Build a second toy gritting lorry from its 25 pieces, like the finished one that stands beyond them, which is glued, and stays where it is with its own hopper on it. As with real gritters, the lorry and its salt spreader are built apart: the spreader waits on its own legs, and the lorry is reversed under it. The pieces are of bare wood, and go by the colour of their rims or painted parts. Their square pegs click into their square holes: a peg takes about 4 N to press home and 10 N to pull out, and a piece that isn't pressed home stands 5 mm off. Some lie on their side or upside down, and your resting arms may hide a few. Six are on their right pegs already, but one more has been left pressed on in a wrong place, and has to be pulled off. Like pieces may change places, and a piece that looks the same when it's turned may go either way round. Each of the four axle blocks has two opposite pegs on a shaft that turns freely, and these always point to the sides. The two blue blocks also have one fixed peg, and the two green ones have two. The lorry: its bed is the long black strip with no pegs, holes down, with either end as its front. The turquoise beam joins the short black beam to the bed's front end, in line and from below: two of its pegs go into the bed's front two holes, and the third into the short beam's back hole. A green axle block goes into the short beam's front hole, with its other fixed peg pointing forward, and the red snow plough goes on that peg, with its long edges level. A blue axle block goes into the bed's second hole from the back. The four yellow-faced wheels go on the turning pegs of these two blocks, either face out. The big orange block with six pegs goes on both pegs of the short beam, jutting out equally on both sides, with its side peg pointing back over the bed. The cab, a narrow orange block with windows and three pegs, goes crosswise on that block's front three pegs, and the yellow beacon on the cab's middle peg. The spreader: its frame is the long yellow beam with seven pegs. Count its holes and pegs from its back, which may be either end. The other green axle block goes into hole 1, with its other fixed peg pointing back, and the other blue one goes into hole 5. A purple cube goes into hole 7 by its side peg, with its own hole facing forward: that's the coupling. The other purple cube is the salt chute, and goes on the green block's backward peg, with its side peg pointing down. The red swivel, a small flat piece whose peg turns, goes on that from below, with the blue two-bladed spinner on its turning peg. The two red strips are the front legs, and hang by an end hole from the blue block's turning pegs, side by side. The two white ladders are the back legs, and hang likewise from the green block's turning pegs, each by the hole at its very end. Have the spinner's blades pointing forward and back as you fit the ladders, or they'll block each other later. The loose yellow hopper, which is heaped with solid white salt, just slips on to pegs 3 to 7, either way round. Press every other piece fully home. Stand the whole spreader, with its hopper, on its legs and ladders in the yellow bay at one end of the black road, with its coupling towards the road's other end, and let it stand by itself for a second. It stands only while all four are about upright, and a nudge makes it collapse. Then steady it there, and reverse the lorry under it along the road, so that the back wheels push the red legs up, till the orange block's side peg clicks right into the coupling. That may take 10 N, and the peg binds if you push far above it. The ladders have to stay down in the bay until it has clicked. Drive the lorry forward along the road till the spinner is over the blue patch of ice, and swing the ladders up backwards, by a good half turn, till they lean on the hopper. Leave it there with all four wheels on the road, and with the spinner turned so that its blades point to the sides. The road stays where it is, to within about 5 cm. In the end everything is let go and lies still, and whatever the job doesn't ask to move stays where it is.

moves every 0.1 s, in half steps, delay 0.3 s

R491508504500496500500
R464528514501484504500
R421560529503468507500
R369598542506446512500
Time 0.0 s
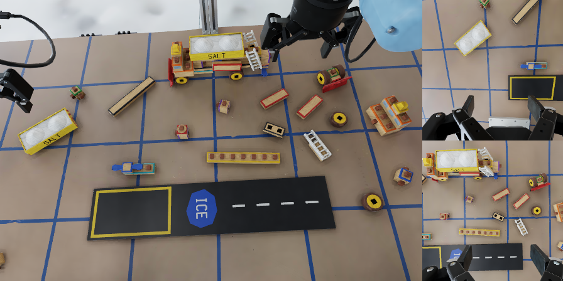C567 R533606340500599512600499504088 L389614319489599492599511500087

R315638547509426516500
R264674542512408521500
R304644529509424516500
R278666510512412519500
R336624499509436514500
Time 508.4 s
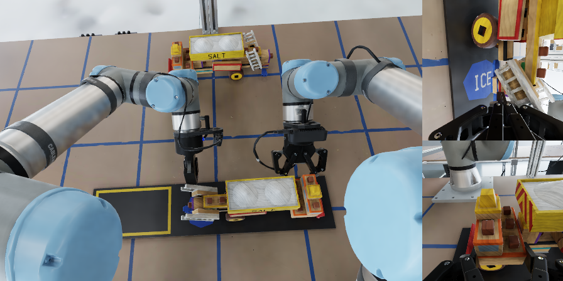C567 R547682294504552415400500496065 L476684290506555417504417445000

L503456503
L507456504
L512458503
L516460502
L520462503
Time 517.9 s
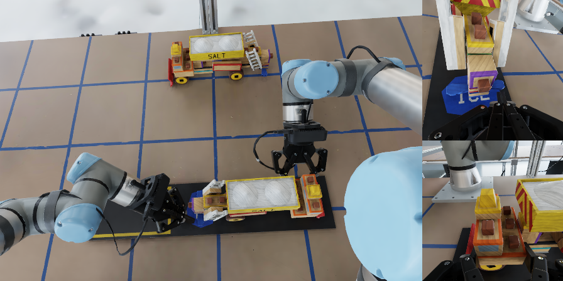C567 R547682294504552415400500496065 L475692274572563471483475405000

L475462513
L475462513
L476462513
L477462511
L477462511
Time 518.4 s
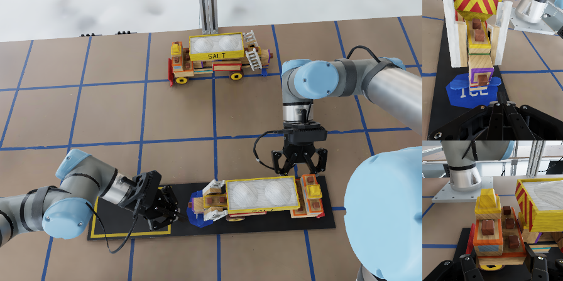C567 R547682294504552415400500496065 L470687275572563471483475405000

L477462511
L479468510
L484474509
L488482506
L493488504
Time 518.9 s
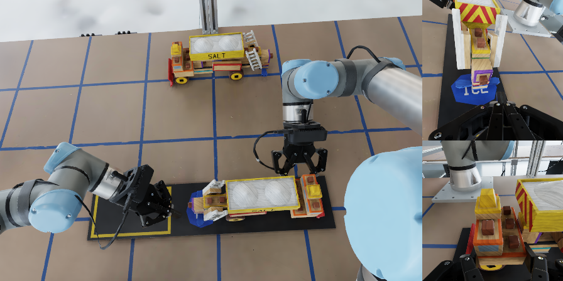C567 R547682294504552415400500496065 L467682277572563471483475405000

L495494503
L498496501
hold
hold
hold
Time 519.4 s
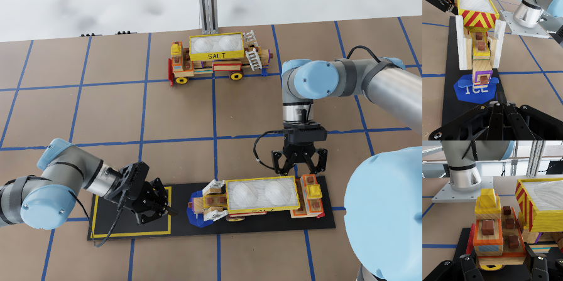C567 R547682294504552415400500496065 L465679277572563471483475405000

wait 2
L498498500
L496496499
R502500500502500500524 L494492501500498500540
R502498500502500500523 L490488500500498500540
R503496503502500500524 L484482498500498500540
R503492505502500500524 L480476499500500500540
R502484511500500500522 L476472498500500500534
R501478515500500500506 L474468498500500500519
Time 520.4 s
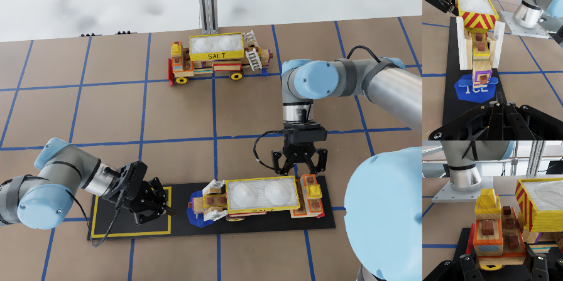C567 R547682294504553415400500496065 L464678277572563471483475405008

R501470521 L476470498500500500509
R501468523 L478474497500500500509
R502472519 L484480498
R502474519 L488486499
R502474519 L492490500
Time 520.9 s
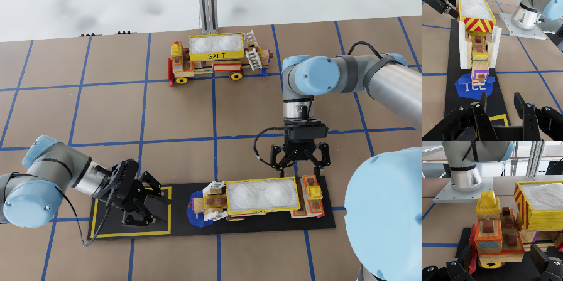C567 R547680295504553415400500496088 L461674277572563471484475405049

R502476517 L494494501
R502476517 L496496499
R502478517
R503480515
R501480515
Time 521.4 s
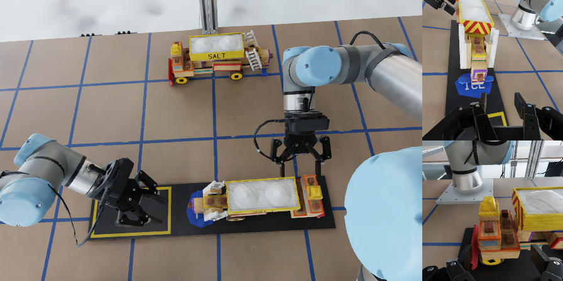C567 R547676299504553415400500496088 L459672277572563471483475405050

R502486511
R502486509
R502488509
R502488509
R502488509
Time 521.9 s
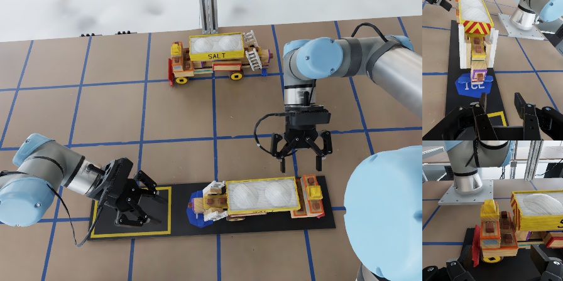C567 R547673301504553415400500496088 L459671277572563471483475405050

R502488509
R503490507
R503490507
R503492505
R503492505
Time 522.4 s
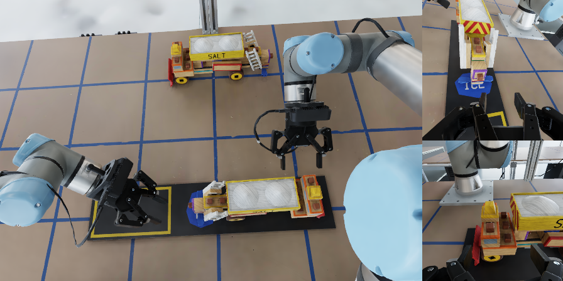C567 R547671302504553415400500496088 L459671277572563471483475405050

R501494504
R501494504
R501494504
R501492504
R503492505
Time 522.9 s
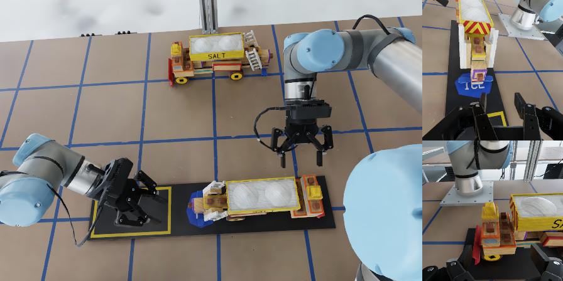C567 R547670303504553415400500496088 L459671277572563471483475405050

R503492505
R503494503
R501494502
R501494502
R501494502
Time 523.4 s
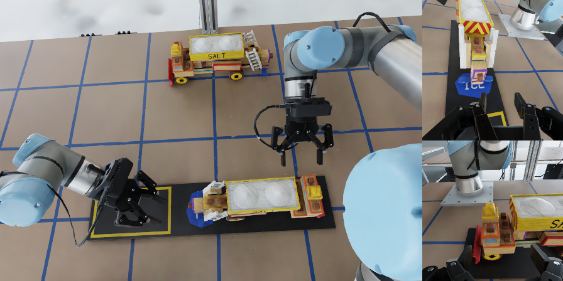C567 R547669304504553415400500496088 L459671277572563471484475405050

R501496502
R501496502
hold
hold
hold
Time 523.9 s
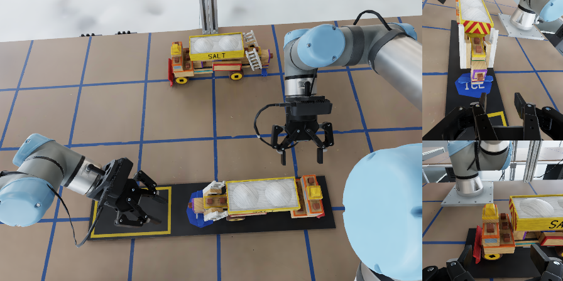C567 R547669304504553415400500496088 L459671277572563471484475405050

hold
hold
hold
hold
hold
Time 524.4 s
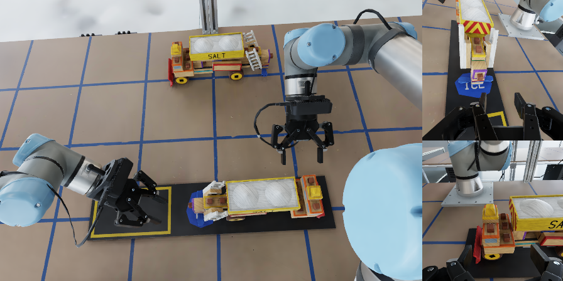C567 R547668305504553415400500496088 L459671277572563471484475405050

hold
hold
hold
hold
hold
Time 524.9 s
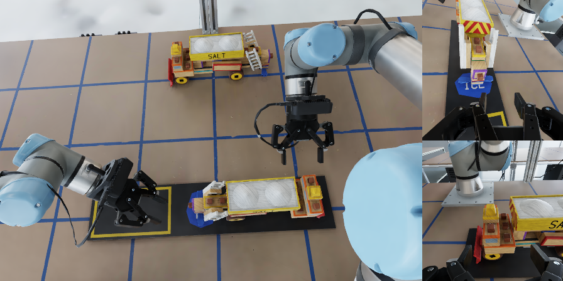C567 R547668305504553415400500496088 L459671277572563471484475405050

hold
hold
hold
hold
hold
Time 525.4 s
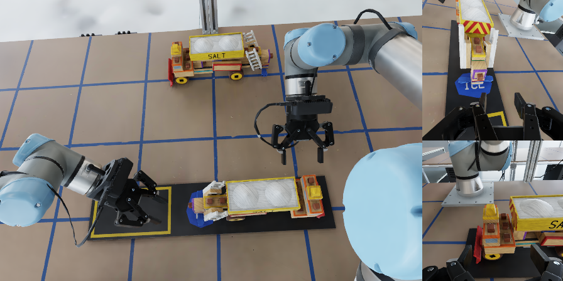C567 R547668305504553415400500496088 L459671277572563471484475405050

done
